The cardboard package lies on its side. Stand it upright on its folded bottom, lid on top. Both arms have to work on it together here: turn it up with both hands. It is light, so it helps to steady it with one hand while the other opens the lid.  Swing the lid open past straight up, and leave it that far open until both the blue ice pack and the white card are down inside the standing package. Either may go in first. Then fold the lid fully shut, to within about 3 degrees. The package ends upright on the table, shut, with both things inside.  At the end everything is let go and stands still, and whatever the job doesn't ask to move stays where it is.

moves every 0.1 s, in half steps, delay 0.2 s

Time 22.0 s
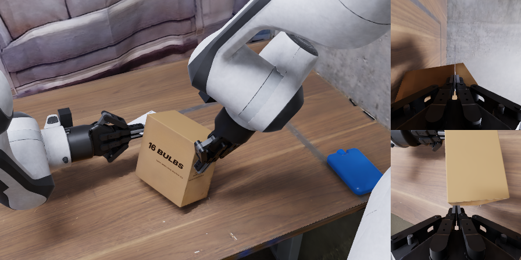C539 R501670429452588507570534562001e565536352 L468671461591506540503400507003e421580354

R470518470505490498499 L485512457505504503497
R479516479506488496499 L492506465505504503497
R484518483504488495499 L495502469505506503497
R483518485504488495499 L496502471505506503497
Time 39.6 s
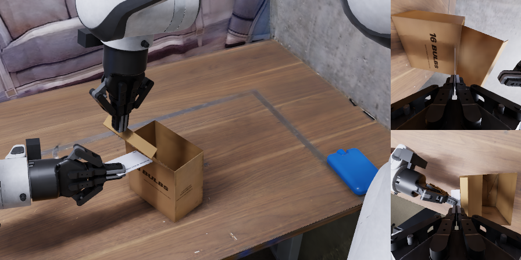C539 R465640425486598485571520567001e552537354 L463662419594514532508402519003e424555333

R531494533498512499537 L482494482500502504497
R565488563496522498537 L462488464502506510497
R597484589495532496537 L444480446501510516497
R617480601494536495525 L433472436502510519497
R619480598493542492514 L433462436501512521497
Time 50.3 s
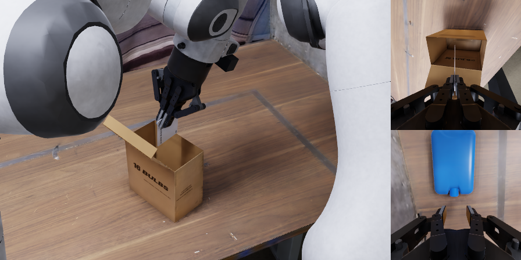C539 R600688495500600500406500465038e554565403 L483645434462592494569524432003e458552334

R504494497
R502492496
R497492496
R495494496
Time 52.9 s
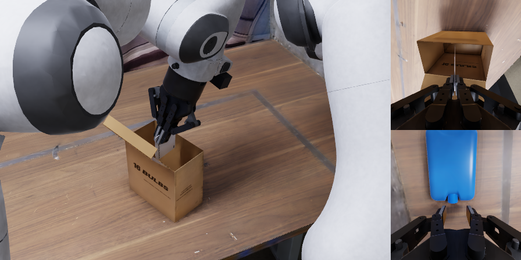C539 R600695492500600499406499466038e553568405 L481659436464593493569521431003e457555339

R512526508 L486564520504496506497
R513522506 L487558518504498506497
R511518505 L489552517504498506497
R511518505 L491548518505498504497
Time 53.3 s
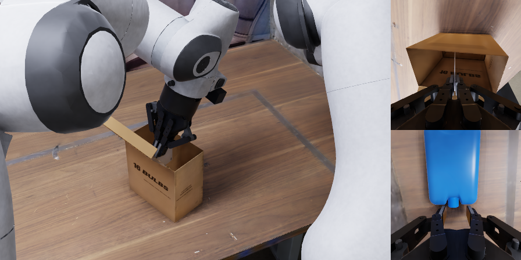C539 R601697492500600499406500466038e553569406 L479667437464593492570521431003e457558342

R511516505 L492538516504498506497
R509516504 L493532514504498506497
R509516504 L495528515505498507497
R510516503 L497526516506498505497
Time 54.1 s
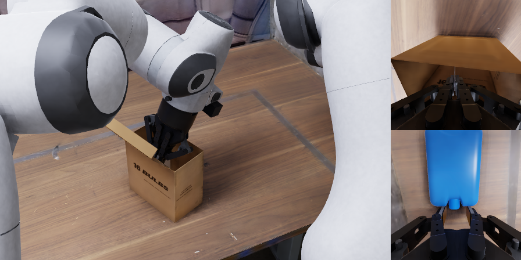C539 R601697491500600499406500466038e553569406 L477676439464593493570521431003e457562346

R509512500 L497516514504498506497
R508512502 L497510514504498506497
R508512502 L497508514505498507497
R507510503 L497508514505498507497
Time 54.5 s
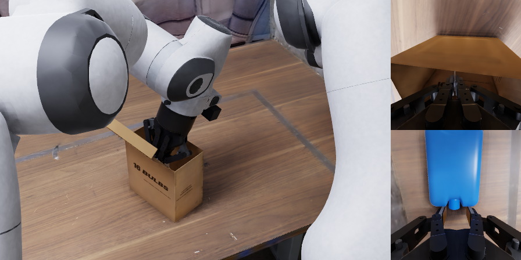C539 R602698491500600499406500466038e554569406 L477678439464593492570521431003e457563347

R505510503 L497508514505498507497
R503508504 L501508512505498504497
R503506504 L505506509
R500504504 L503504508
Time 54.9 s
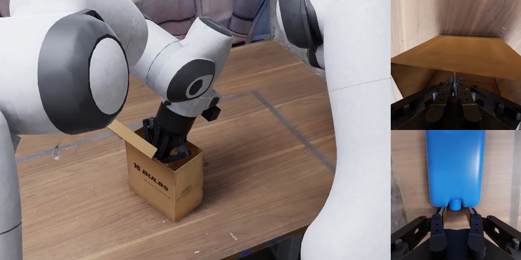C539 R602698491500600500406500465038e554569407 L476678439463593493569523432003e457563347

R500504504 L502500505
R500502504
R500500504
R500498504
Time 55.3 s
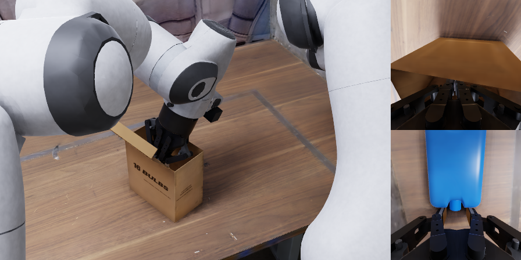C539 R602699491500600499406500465038e555569407 L477679440462592494570524432003e458564348

R500498504
R500498504 L499500497
R500498504 L499500497
L499500497
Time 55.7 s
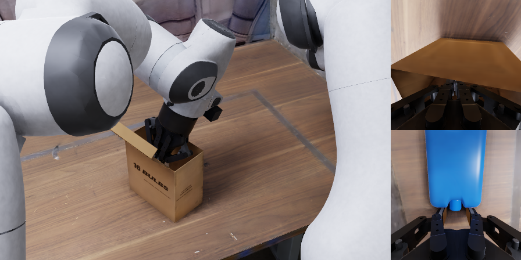C539 R602699491500600500406500465038e555570407 L477679441462592494570525433003e458564348

L499500497
L499500497
L499500497
L499500497
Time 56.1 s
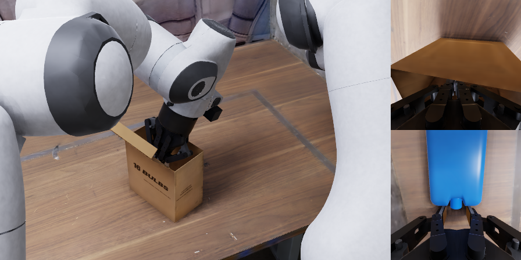C539 R603699491500600500406500465038e555570407 L477679441462592494570525433003e458564348

R499498497 L499500497
R500498496 L499500497
R501498494 L499500497
R502498492 L499500497
R502498492 L499500497
R501500494 L499500497
R499500493 L499500497
R499500493 L499500497
R499500493 L499500497
R499500493 L499500497
R499500493
R498498495
R497498496
R499496497
R498498499
R498498499
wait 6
R500498496502500501462 L499498497500500500514
R501498494502500501462 L499498497500500500513
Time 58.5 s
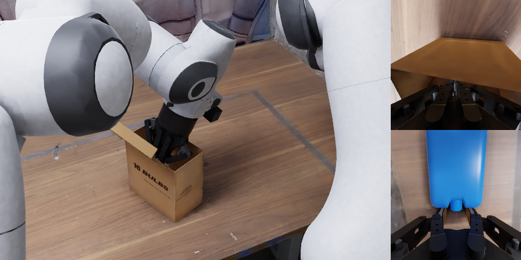C539 R603699491500600499406500465038e554570407 L477679441462592494570525433003e458564348

R501496494502500501462 L505468494500500500513
R503496495502500501476 L510440489
R503496495502500501480 L513428486
R502496496502500501480 L518408482
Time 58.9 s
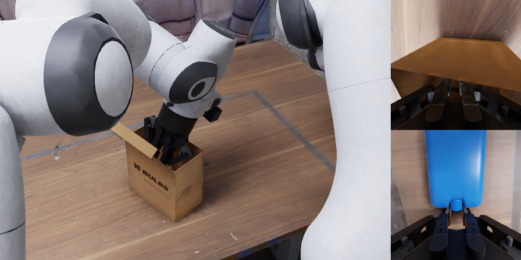C539 R603699490500600499406500466020e554569407 L477678440462592494570525433016e458563347

R503496499500498500480 L522400477
L523414476
R502464501 L522410473498494490500
R500432500 L520404472498490486500
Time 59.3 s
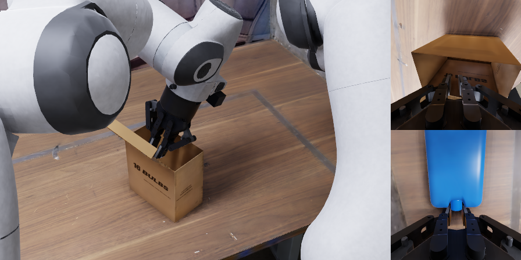C539 R603699490500600499406499466020e554569406 L478664440460591496569527432016e458558342

R495404497499488502490 L514416476500484478500
R488388492497478505490 L505428480502480472500
R486400489497474505490 L501448485501482474500
R481404484495466506490 L495462487503480470500
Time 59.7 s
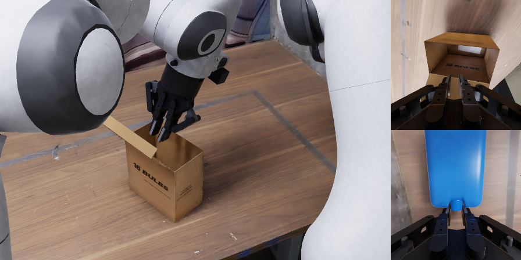C539 R602691491498600499407498463020e555565403 L480652438467594494574523437016e457553337

R480408481492458507490 L499470488505478467500
R476410482491452509490 L500470491507476463500
R474408485491448509490 L499466493508474461500
R472408489492448512490 L496464494508472460500
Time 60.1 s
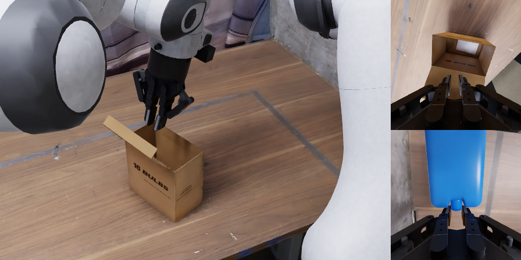C539 R598677488493600496416492446020e557558396 L478646437480598493583513446016e454550332

R469410491493448514490 L496462494510472461500
R466418492492450516490 L496462494510472461500
R466426492493450519490 L497462492512472461500
R469436491492452521490 L498464490511472463500
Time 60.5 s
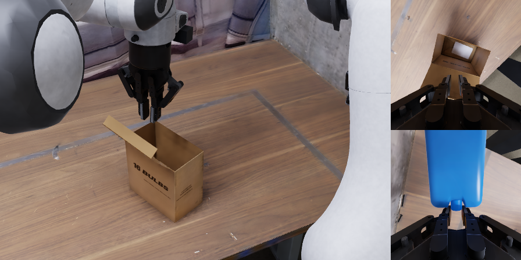C539 R591665485485598490434483427020e559553391 L476641437499600494591499458016e450547328

R469440491491454522490 L496466489511472463500
R467446491491456522490 L495468487511472463500
R463448493490456524490 L492470485511472463500
R457448492491456527490 L488474483511470463500
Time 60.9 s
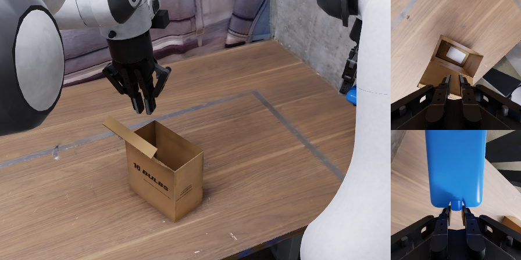C539 R584657482475595482457472414020e561551389 L474637436517599499594483471016e448544322

R452450494492458530490 L486474482511470463500
R445452493494460530490 L484478479513470464500
R442454492493462532490 L482480478513470464500
R436456489493464532490 L479482474512470466500
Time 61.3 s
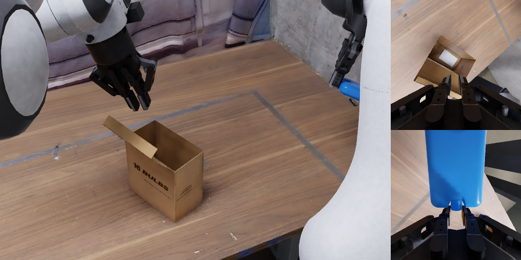C539 R575649478465589471483463409020e562552389 L472634434534594506593467483016e448541316

R432458489493464532490 L476484471511470468500
R451470496496474522490 L482486478510476476500
R449476495497478521490 L482488478510478478500
R444478491497480521490 L485490480510478478500
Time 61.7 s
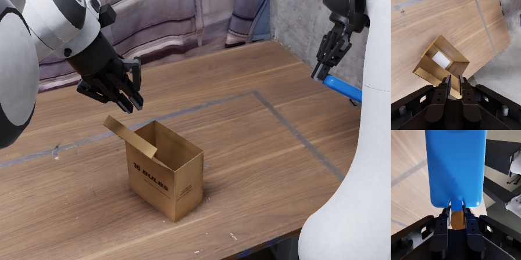C539 R563643474457581461507460409020e562552390 L469633431548587514588453493016e448539310

R438476486496482522490 L485490481510478478500
R431474482497484525490 L480492477509478478500
R427472480498486523490 L478492476509478478500
R423470476499486524490 L478492476509476478500
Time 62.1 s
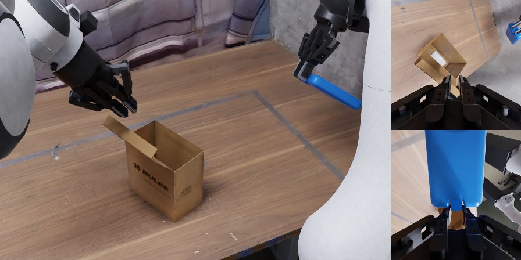C539 R553640470452575455521460411020e561552390 L467633428555581520583444499016e448538306

R447476481498492517490 L484490483508482484500
R445474476498492517490 L484490483508482484500
R441474471498492519490 L484490483509480482500
R428472465498490521490 L482492482510478478500
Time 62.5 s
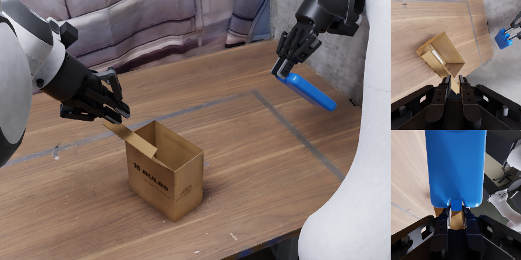C539 R542637468447569451532463413020e560551389 L465634425560575526577437505016e449537302

R447478472499492515490 L483492485508482484500
R443478470499492515490 L484494483509482482500
R437476469498492517490 L485494486510480480500
R425474466498490521490 L485494484509478478500
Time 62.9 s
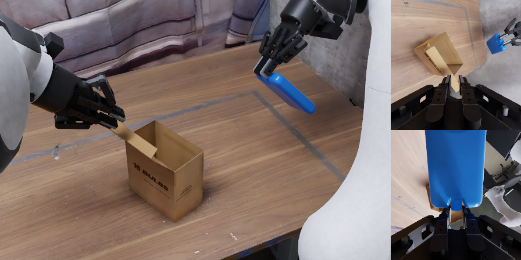C539 R532634464443563448540467415020e559550388 L463634422564569532571430509016e449537300

R444480473499492515490 L487494485508484484500
R441480471498492517490 L487496485506482483500
R437478469498490519490 L488496488508482479500
R425474466498490521490 L488498488510480476500
